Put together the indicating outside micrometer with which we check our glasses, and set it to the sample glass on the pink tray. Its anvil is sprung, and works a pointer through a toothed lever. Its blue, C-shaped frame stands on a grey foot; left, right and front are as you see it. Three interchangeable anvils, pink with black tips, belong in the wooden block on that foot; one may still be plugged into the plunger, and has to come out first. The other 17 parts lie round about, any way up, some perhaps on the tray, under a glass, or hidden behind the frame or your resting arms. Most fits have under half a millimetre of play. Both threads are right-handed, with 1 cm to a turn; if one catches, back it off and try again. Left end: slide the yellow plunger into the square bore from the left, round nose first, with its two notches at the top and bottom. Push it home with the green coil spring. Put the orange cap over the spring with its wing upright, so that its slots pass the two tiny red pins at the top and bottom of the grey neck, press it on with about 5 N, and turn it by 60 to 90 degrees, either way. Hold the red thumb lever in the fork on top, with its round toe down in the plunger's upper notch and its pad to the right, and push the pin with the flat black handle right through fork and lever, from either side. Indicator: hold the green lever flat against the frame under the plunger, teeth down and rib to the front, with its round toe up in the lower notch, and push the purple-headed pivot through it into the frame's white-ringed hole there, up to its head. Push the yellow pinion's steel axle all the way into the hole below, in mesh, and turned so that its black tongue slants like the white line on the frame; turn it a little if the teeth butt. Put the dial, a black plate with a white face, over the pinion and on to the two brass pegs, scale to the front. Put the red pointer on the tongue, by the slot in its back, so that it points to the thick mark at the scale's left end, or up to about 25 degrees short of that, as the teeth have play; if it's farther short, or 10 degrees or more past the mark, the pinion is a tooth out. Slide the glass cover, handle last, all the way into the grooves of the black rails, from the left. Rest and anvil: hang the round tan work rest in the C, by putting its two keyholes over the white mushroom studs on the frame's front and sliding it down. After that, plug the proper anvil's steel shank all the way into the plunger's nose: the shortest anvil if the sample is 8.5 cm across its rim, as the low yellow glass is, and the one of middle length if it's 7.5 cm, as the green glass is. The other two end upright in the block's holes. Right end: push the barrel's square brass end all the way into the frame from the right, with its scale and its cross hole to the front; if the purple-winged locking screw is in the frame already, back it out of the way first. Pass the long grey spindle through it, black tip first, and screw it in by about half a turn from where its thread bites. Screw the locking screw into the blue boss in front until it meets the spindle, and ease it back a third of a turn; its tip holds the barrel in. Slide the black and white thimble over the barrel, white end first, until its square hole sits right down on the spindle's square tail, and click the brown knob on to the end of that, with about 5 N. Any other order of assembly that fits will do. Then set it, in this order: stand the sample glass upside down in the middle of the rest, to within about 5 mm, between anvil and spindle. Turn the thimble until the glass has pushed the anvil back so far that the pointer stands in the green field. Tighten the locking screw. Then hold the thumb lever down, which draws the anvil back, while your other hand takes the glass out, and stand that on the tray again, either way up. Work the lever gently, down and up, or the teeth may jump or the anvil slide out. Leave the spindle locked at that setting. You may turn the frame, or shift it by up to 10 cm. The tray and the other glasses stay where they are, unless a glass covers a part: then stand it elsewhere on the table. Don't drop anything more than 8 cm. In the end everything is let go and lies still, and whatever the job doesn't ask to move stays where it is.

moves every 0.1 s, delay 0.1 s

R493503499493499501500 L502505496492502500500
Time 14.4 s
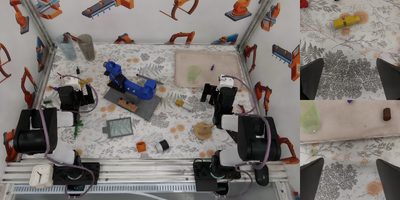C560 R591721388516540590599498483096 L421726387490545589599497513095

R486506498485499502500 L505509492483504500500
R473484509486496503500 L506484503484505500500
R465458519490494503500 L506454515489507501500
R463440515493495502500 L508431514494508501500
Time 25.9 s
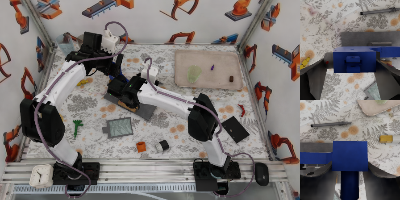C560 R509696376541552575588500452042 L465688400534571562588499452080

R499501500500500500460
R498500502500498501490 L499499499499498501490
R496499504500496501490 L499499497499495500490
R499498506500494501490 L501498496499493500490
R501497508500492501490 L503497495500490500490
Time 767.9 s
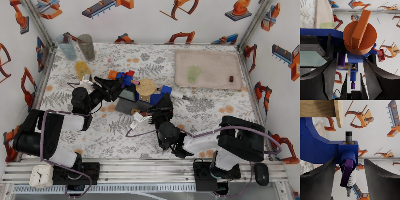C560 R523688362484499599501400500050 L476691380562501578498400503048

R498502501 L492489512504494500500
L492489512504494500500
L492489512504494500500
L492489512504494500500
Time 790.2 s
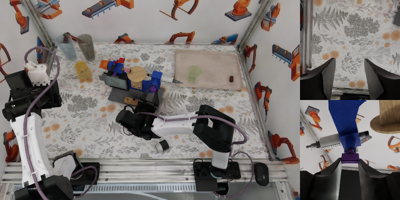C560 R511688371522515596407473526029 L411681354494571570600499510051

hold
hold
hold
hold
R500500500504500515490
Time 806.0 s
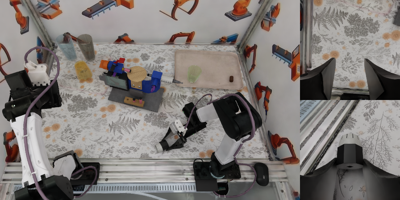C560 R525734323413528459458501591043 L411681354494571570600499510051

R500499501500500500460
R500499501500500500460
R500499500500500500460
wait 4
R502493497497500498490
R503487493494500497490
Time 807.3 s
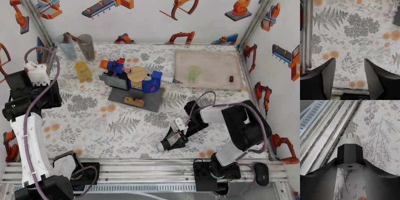C560 R526726322413530461461505592043 L411681354494571570600499510051

R523450512494517497490
R526453524498518498490
R525464532498517499490
R522472532499514499490
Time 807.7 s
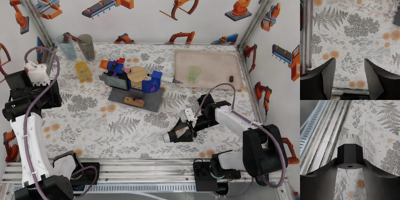C560 R533711328408532479480506598043 L411681354494571570600499510051

R519477532500512499490
R514483525500508500490
R518483525500508500490
R522482526500509501490
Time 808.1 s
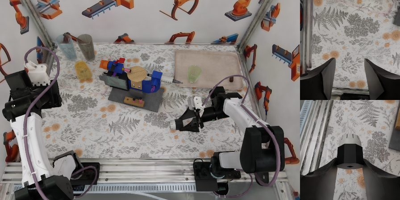C560 R540705338406534493494506600043 L411681354494571570600499510051

R528479530501510501490
R520482521502507501490
R521483519500507501490
R523483521499508502490
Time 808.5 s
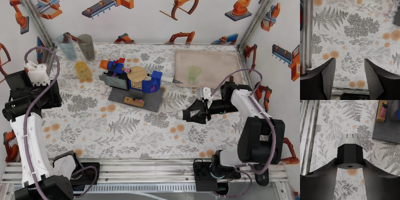C560 R548701347406535503504504600043 L411681354494571570600499510051

R530481529499511502490
R523484523499509502490
R519485524497508503490
R517484529495509503490
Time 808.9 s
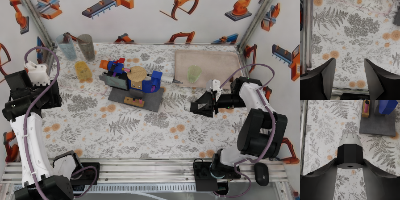C560 R556697355407534513516504599043 L411681354494571570600499510051

R520484537494512504490
R516486531494511504490
R505487529494508506490
R496487529494506506490
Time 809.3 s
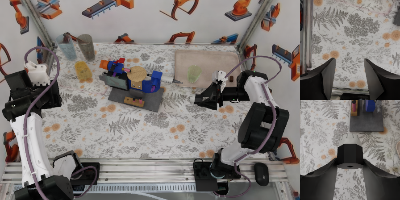C560 R561694362408535519523509597043 L411681354494571570600499510051

R492486529495504507490
R489485528497503507490
R489486525498503508490
R491487522499502507490
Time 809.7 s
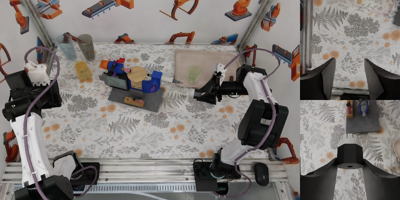C560 R560693368409535520527516595043 L411681354494571570600499510051

R492487521500502507490
R492487521501501507490
R491487519501501507490
R491487519501501507490
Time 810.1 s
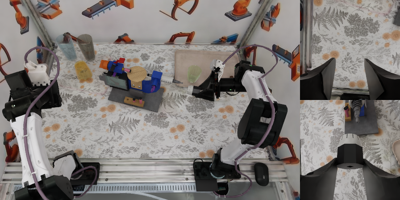C560 R559692371408534520529520594043 L411681354494571570600499510051

R492488517502501507490
R494488515503500506490
R495489513504500506490
R495489512504499505490
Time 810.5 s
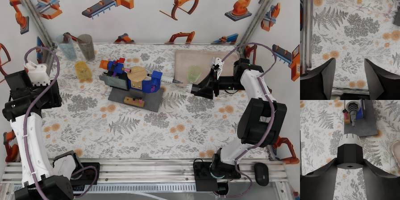C560 R558691373408534521529522593043 L411681354494571570600499510051

R495490511504499505490
R495490511504499505490
R496492508503499505490
R497494505502500503490
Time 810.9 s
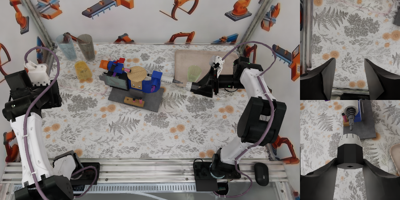C560 R557690375407531521529522593043 L411681354494571570600499510051

R498496503
R499498501
hold
hold
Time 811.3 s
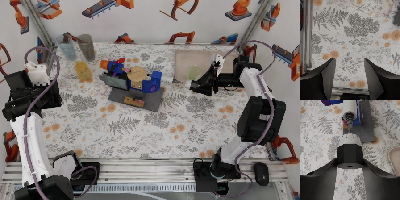C560 R556689376407528521528521594043 L411681354494571570600499510051

hold
R501500503506500498490
R502500507512500496490
R502499506517500495490
R500499501519500494490
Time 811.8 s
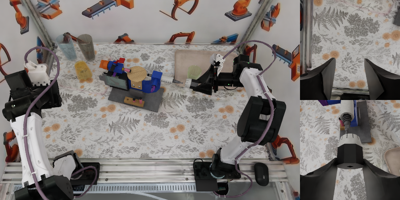C560 R557689379407528524528513595043 L411681354494571570600499510051

R499499498520500494490
R499500499520500494490
R500501501521500493490
R501502501521501493490
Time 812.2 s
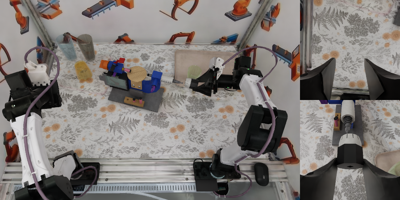C560 R556688377408527528528497596043 L411681354494571570600499510051

R501501501521501493490
R501501502521501493490
R501500504522501492490
R502502504522501492490
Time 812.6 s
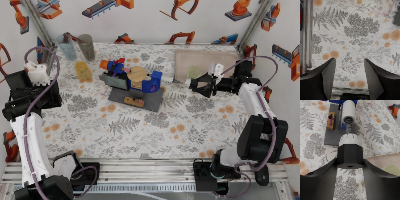C560 R556687377409525532527478594043 L411681354494571570600499510051

R502501503522502492490
R503501504522502491490
R501502504517503492490
R499504505511504494490
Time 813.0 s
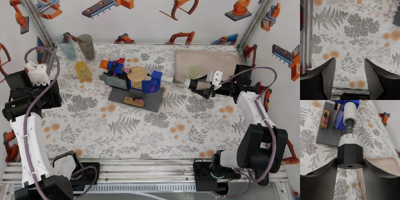C560 R555687376409522535525461588043 L411681354494571570600499510051

R497506505507505495490
R496505507504505496490
R495503508503505496490
R494503509503505496490
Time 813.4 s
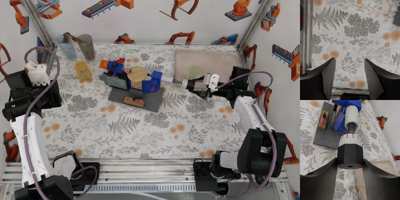C560 R552687376409521536524456587043 L411681354494571570600499510051

R495505508503505496490
R496505508503506496490
R500504508503506496490
R500504507503506496490
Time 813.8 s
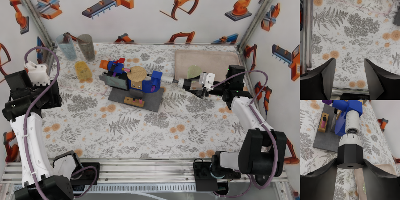C560 R548687377409521535523456587043 L411681354494571570600499510051

R499504506503506496490
R498505505503505496490
R498505505503505496490
R500504505503505497490
